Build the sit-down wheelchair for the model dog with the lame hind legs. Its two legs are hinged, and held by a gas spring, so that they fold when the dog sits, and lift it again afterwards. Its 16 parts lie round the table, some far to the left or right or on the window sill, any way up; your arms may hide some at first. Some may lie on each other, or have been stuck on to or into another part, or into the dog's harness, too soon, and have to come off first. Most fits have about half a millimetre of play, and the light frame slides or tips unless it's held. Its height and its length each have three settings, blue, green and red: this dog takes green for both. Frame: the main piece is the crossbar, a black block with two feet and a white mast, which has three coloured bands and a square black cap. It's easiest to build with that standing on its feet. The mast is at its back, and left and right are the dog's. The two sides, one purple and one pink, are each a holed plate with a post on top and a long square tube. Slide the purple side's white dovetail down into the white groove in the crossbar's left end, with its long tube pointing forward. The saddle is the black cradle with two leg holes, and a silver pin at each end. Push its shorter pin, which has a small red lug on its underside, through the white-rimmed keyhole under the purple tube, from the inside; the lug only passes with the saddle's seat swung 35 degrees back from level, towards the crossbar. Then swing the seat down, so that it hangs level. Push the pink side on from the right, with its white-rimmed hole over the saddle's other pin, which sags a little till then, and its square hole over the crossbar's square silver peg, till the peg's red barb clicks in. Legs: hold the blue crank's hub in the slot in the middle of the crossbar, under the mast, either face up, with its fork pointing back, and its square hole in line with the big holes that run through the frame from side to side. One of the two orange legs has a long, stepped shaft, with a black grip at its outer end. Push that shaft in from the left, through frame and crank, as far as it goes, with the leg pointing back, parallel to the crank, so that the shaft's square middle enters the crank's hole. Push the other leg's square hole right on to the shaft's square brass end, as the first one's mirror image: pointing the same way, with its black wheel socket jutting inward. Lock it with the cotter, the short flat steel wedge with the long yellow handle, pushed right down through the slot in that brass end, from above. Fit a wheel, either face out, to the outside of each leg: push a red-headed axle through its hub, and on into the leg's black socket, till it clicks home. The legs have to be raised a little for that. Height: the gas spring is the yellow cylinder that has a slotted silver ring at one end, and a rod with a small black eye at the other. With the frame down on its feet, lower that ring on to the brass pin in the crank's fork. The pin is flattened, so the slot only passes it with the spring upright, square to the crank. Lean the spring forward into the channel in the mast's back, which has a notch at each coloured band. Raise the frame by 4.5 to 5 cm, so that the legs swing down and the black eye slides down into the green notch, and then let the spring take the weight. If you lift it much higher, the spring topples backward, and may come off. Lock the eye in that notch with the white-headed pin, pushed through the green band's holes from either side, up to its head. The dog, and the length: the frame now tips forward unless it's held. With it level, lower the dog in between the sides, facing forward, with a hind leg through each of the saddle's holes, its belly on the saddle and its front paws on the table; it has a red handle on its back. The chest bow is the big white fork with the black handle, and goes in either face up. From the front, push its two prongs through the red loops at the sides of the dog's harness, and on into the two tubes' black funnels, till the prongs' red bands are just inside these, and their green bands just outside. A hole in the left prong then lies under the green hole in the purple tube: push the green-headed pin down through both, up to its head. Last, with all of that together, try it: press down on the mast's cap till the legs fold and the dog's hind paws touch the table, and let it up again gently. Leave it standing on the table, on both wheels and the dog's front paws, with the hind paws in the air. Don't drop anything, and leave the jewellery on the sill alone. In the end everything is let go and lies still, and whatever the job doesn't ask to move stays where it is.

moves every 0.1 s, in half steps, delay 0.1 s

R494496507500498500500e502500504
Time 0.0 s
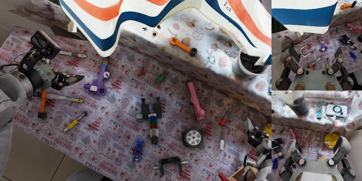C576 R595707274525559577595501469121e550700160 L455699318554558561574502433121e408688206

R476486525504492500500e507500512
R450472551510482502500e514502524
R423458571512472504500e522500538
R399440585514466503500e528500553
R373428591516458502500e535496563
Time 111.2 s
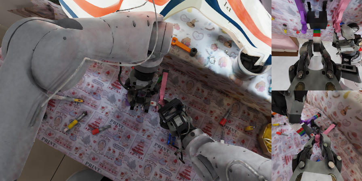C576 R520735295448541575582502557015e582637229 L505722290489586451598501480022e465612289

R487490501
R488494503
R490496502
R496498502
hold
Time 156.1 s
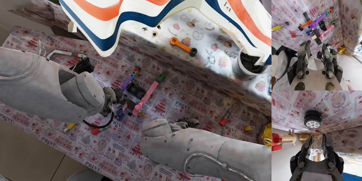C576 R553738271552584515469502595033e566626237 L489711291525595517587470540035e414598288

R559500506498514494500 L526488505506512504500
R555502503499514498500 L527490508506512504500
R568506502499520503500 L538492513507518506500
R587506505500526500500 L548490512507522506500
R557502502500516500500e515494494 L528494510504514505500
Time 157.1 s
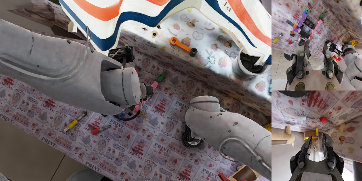C576 R582740275552585500499501600033e576625233 L506708295522596517597476507041e433594290

R582508499502528506500 L555496529504524505500
R550506496501516502500 L558498535505526507500
R521504493500506500500 L560498545506526508500
R503504492 L552496537505522507500
R504504494 L549496540505520507500
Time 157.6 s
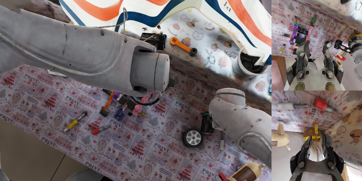C576 R593741276549587495513498599033e581627230 L520707303519597515597483483041e446596290

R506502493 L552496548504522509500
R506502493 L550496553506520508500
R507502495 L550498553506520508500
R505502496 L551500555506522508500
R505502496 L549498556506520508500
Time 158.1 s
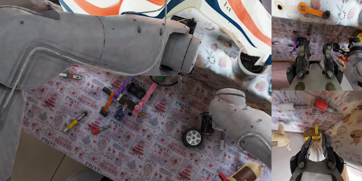C576 R593741276549587495513498599033e582627230 L534706315514598514592492461041e461598286

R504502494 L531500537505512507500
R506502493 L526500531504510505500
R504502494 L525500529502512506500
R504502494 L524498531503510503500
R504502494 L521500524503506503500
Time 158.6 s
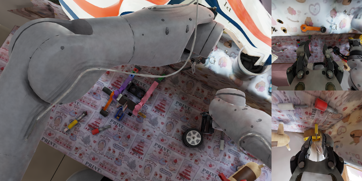C576 R593741276549587495513498599033e582627230 L541705322511598514587497451041e471603283

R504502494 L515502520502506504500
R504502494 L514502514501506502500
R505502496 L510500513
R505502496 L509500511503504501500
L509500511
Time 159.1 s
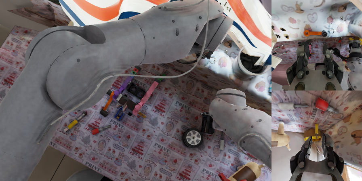C576 R593741275549587495513499599033e582627230 L544705326509598515585500447041e476607282

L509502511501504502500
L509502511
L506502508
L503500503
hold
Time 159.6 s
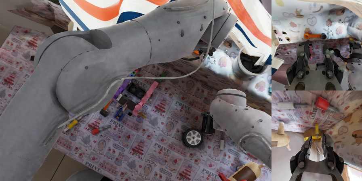C576 R594741275549587494513499599033e582627230 L546705328509599515584501445041e478610281

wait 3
R502504499 L504502500
R504508500498498501500 L509504501
R506510500497496499500 L510506498
R508508499 L508508499
R504508498500496500500 L507506497
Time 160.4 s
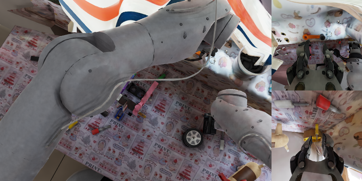C576 R595743275549587494512500599033e582628230 L547706328509598515584501445041e480611280

R504508498 L508506499
R505510496 L510506498
R505512496498498501500 L510506498
R506510500 L509506496
R504506500 L508506499
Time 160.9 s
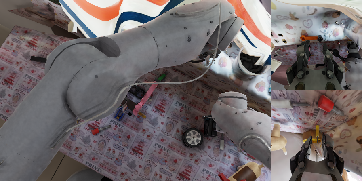C576 R596745274549587495509500600033e582630230 L550707327509598515584501445041e482614279

R504506500 L506506500
R504508498 L508506499
R504510498 L510508498e504524500
R504510500 L509508496e504526500
R506508500 L510510494
